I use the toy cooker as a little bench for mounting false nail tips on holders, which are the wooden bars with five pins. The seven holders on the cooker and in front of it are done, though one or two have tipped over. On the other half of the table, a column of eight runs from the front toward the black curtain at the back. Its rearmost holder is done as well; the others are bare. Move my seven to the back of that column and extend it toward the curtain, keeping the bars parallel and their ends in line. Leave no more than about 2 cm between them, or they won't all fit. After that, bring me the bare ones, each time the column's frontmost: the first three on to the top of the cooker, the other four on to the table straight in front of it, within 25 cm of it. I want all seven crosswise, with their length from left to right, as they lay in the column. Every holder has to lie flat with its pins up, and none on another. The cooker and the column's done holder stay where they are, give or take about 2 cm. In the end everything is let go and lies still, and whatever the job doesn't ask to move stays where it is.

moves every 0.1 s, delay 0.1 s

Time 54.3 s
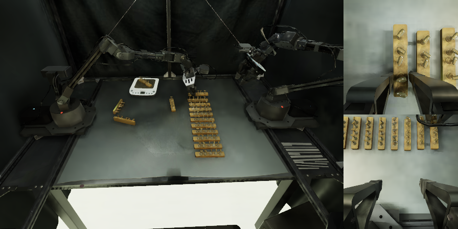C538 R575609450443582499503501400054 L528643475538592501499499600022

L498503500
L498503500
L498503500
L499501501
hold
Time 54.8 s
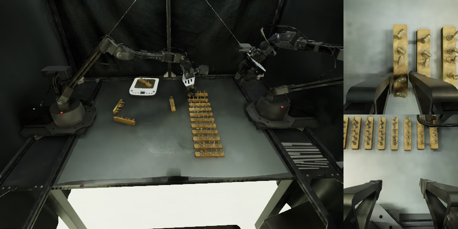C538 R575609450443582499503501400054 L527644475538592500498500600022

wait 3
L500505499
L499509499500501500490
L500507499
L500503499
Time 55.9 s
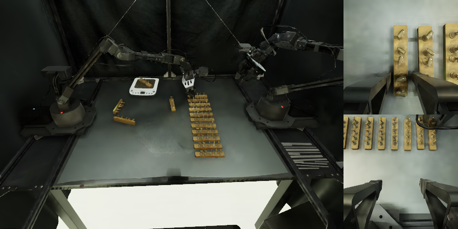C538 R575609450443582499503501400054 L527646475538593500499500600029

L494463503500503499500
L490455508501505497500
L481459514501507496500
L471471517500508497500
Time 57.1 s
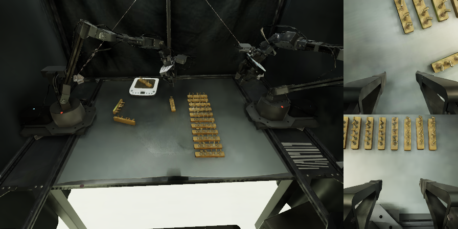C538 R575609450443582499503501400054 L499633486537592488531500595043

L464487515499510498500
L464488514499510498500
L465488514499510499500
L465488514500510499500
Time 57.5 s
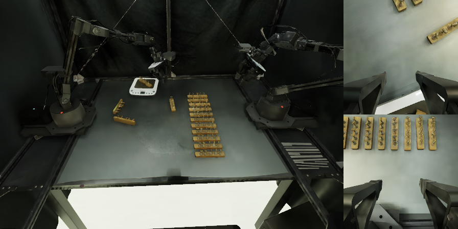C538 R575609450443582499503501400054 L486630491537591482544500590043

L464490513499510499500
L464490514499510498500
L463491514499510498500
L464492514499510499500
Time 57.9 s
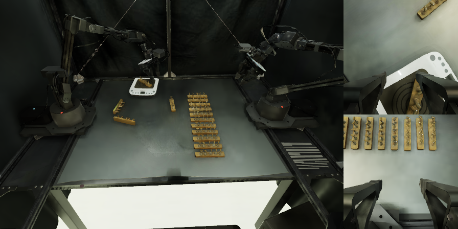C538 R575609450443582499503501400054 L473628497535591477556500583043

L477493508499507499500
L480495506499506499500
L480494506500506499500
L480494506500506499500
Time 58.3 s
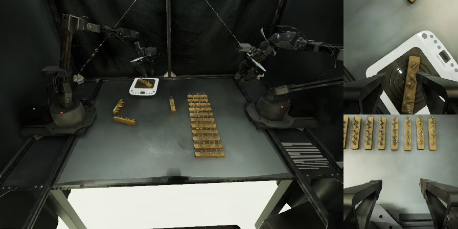C538 R575609450443582499503501400054 L464628500533590473564499577043

L485495505500503500500
L488495503499503500500
L490495501499503500500
L490495502500503500500
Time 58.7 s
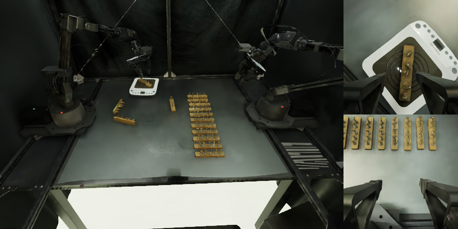C538 R575609450443582499503501400054 L459627502532590471568500574043

L490495504500503500500
L493495504
L493495503500502499500
L493495504500502499500
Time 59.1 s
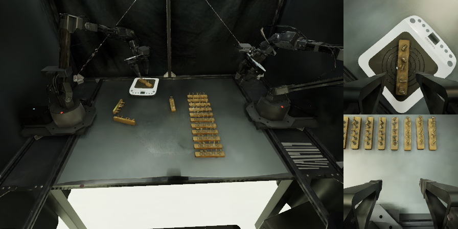C538 R575609450443582499503501400054 L456627502531590470570500572043

L493495504
L495495503
L498495502
L500495501
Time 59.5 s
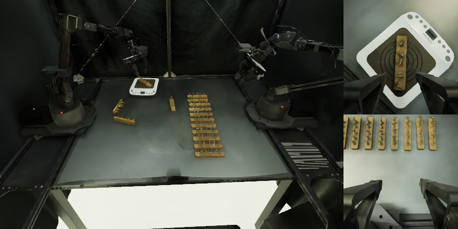C538 R575609450443582499503501400054 L453627503531590469571500571043

L500495501
L501495502
L501496502
L500498501
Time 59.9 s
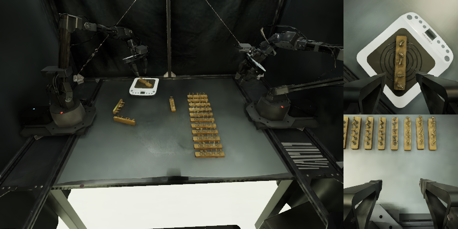C538 R575609450443582499503501400054 L453627503531590469571500570043

hold
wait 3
L501513501501501499500
L501527501
L499535499
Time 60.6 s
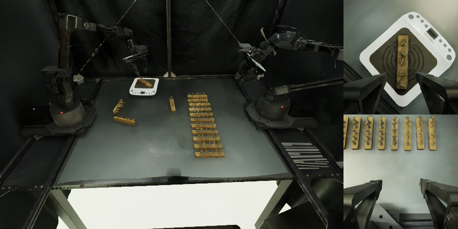C538 R575609450443582499503501400054 L454627505532590471572497570043

L497539496497500502500
L497531495497500502500
L497523494497500502500
L496516494497500502500
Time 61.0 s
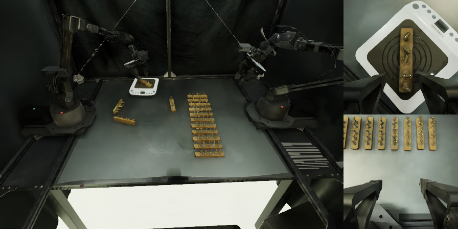C538 R575609450443582499503501400054 L455634506533590472572495569043

L496514494497500502500
L496513494496500502500
L496512493496500502500
L497511494497500502500
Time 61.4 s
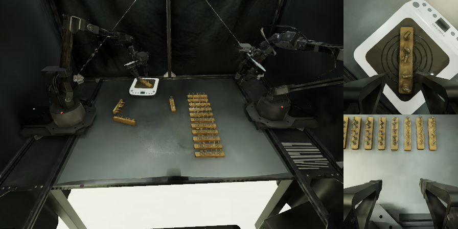C538 R575609450443582499503501400054 L454635506533590472572496569043

L497511494497500502500
L497509495498500502500
L498506497
L499503498499500501460
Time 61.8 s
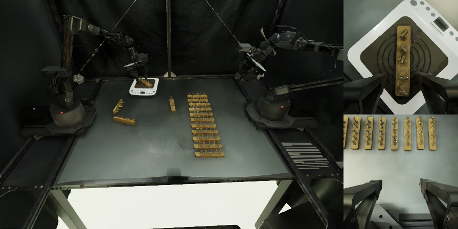C538 R575609450443582499503501400054 L454638504532590470572498570043

L500501499499500500460
L500501499500500500471
L501500500500500500478
L501500500500500500478
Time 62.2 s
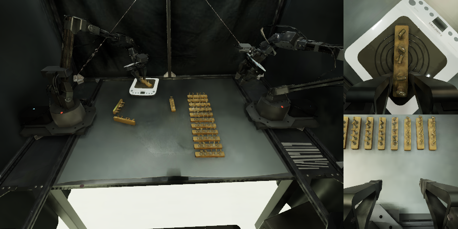C538 R575609450443582499503501400054 L453638504531590469572499570022

L501500500500500500478
L501486500
L501472500
L500463501
L502456503
L502467504503500498490
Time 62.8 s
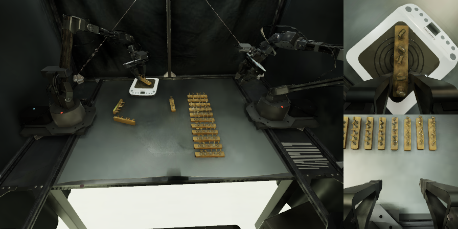C538 R575609450443582499503501400054 L453633503530590467572502570022

L503478504503500498490
L502486504
L502487504
L502487504
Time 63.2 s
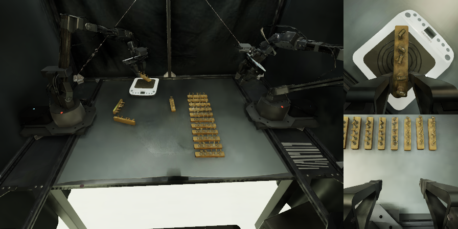C538 R575609450443582499503501400054 L453629503530590467572501569022

L502488504
L502491503
L502494501
L501497501
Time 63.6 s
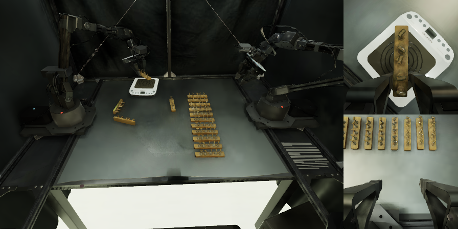C538 R575609450443582499503501400054 L453627504531590469572499570022

hold
hold
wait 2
L512501496500496500490
L524503493500493500490
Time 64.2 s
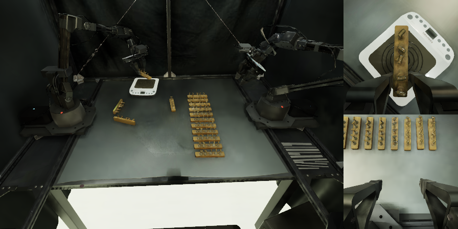C538 R575609450443582499503501400054 L454626504532590470571499570022

L536503489500491500490
L542505485500490500490
L542506486500489499490
L541509486499489499490
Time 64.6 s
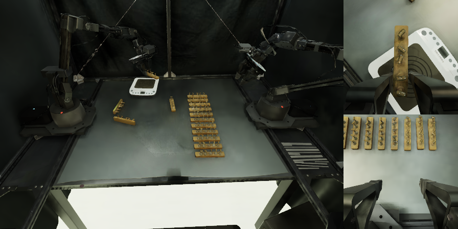C538 R575609450443582499503501400054 L465626501535590475561499579022

L541510487499489500490
L541510487499489500490
L541511487499489500490
L541511486499489500490
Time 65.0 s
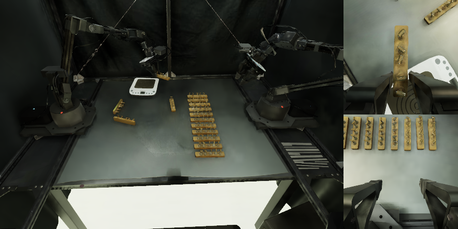C538 R575609450443582499503501400054 L479626498539590480548498587022

L541510487499489500490
L541511487499490500490
L541510487500490500490
L540510488500489500490
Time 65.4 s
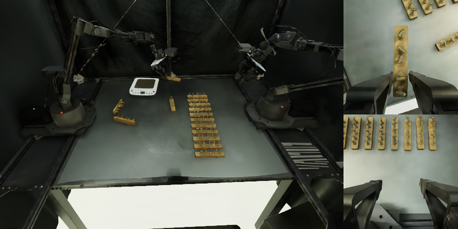C538 R575609450443582499503501400054 L492628494542589485535499594022

L541509487500489500490
L540509487500490501490
L541509487501490501490
L541509486501490500490
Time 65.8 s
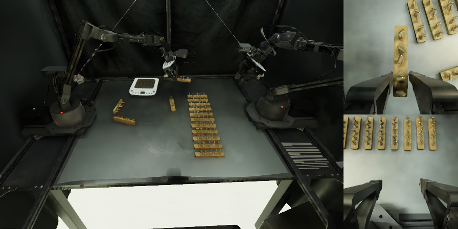C538 R575609450443582499503501400054 L506629490544590491520500598022

L541509487501490500490
L541509487501490500490
L535516489501491500490
L528521491501494500490
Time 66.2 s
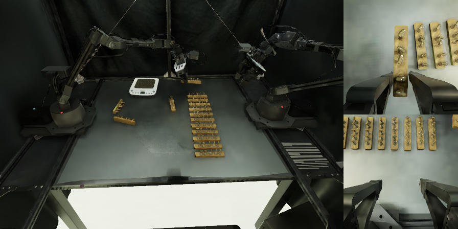C538 R575609450443582499503501400054 L520630487544590497505500600022

L522522493501495500490
L514520497
L508519499
L504517500
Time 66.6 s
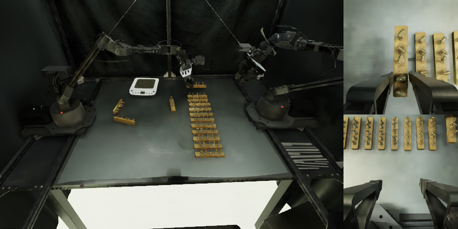C538 R575609450443582499503501400054 L526637485544590500499500600022

L503515500
L503514499
L501514498
L501513497
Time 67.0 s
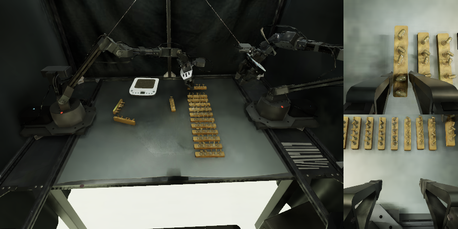C538 R575609450443582499503501400054 L527639485545589501498500600022

L500515497
L499517497
L499516496
L499513496
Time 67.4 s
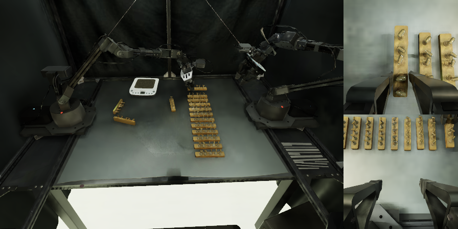C538 R575609450443582499503501400054 L527641486545589501498499600022

L499511496
L499510496
L499510496
L499510496
L499507496
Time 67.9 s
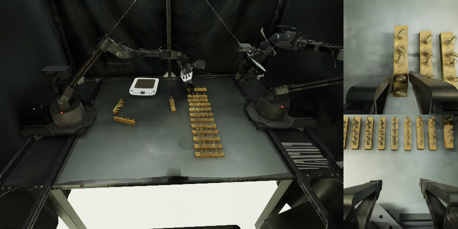C538 R575609450443582499503501400054 L527642485545589501498500600022

L499505497
L500502499
hold
hold
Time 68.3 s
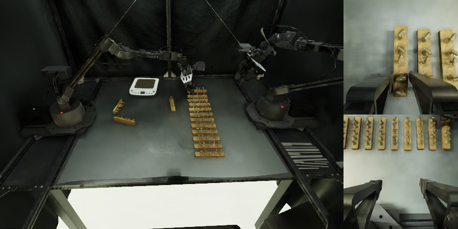C538 R575609450443582499503501400054 L527644484544590501499500600022

hold
hold
L500503502
L500507502
L500505502
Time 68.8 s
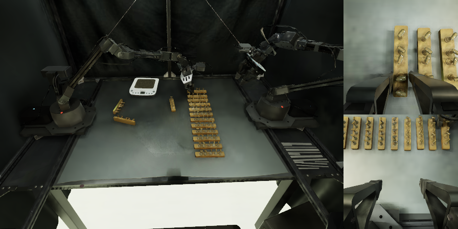C538 R575609450443582499503501400054 L527645484544590501499500600022

L499503502
L499501502499499500514
L499501502499499500506
L498488501
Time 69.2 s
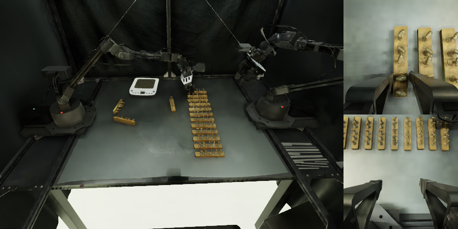C538 R575609450443582499503501400054 L528646484545590501499500600026

L498475502
L495466499500506499500
L494458497500512497500
L491462495500517496500
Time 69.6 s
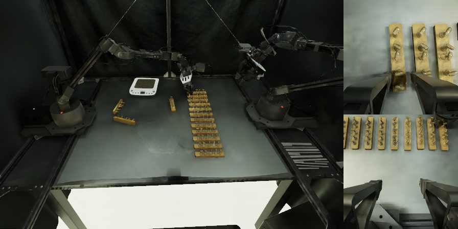C538 R575609450443582499503501400054 L526643482542591496505501600028

L486473494499519496500
L483484493498519497500
L483487492498519497500
L483488491498519497517
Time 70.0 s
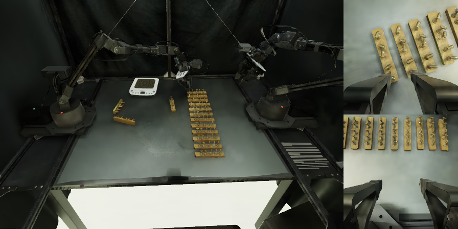C538 R575609450443582499503501400054 L522638478542589485531502595028

L483489490498520497517
L483488490498520497509
L483489491498520497500
L482489491498520497500
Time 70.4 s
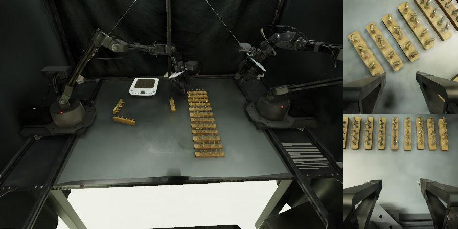C538 R575609450443582499503501400054 L516637474539588472555502583044

L482489490498520498500
L482489490498520498500
L483489489498520497500
L482491490497520498500
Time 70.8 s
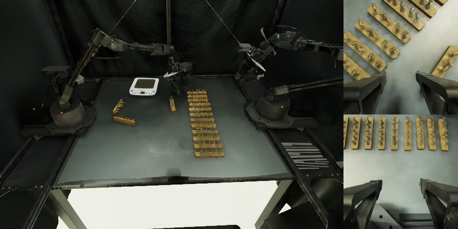C538 R575609450443582499503501400054 L511637469531587461576502565044

L482491490497520498500
L482492490498521498500
L483492491498520498500
L488493495498513499500
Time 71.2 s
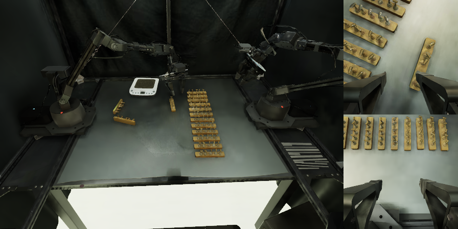C538 R575609450443582499503501400054 L505636464521585452591501542044

L490493495499511499500
L491494496499511499500
L491494495499511498500
L493495497499509499500
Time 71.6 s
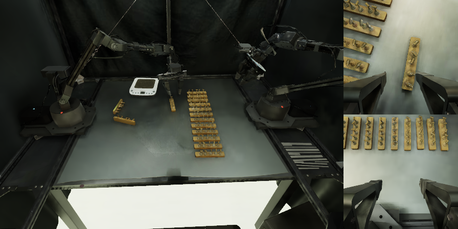C538 R575609450443582499503501400054 L501636462514584447596501528044

L493496497499508499500
L493496496499509499500
L493496495499509499500
L493496495499508500500
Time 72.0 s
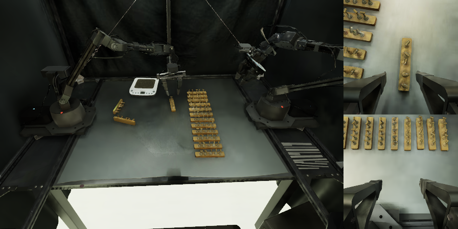C538 R575609450443582499503501400054 L499635461510583446599499517044

L496497496500505500500
L498497496500503500500
L500497497
L500496497
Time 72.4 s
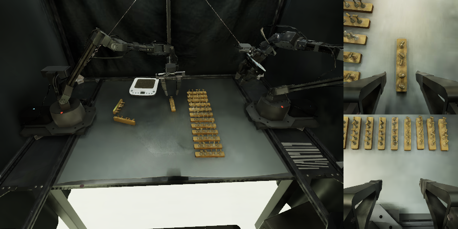C538 R575609450443582499503501400054 L497635460507583445599499512044

L500497498
L500497498
L500497498
L500497499
L500498499
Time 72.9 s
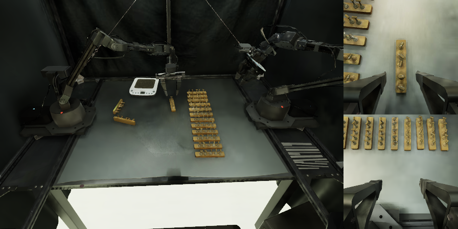C538 R575609450443582499503501400054 L497635460506583445599500511044

L500498500
L500498500
L500498500
L500498500
L500498500
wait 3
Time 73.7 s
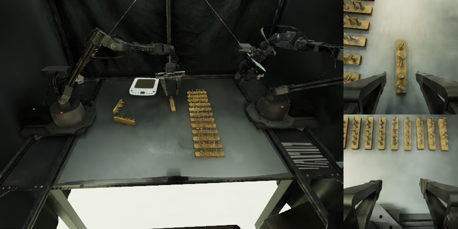C538 R575609450443582499503501400054 L497634460507583445599499511044

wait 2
L500514500
L501528500
L500535500
L498538499
L497530498
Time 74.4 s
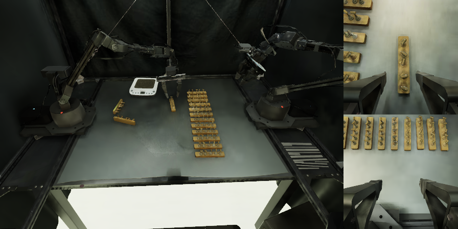C538 R575609450443582499503501400054 L498640460508584446599497511044

L496522498
L497515499
L496513498
L496512499
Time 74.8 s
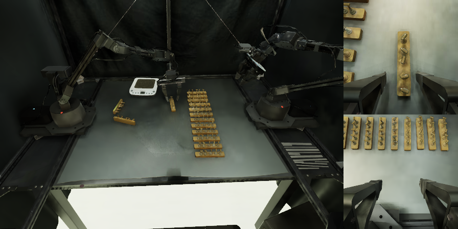C538 R575609450443582499503501400054 L498644460508584446599497511044

L497511499
L496511499
L496511499
L497507499
L498504500
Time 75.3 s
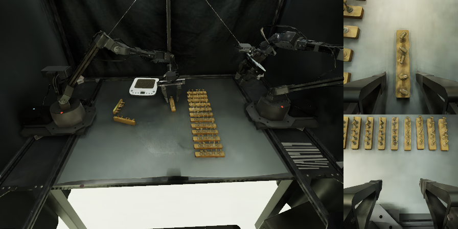C538 R575609450443582499503501400054 L498646460507583445599498511044

L499503500499500501460
L499502500500500501460
L499500501500500500470
L500499502500500500479
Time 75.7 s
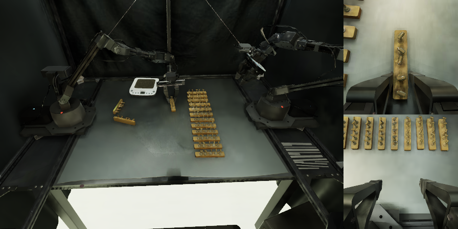C538 R575609450443582499503501400054 L497646459506583444599500511022

L500500501500500500479
L501499501501500500479
L501485501
L500472502
L501462502
L504455504502499497490
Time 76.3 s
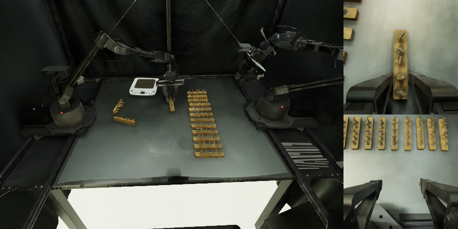C538 R575609450443582499503501400054 L496644459504582443599502510022

L505465504502499497490
L505477504502500497490
L505484504502499497490
L505487503502499497490
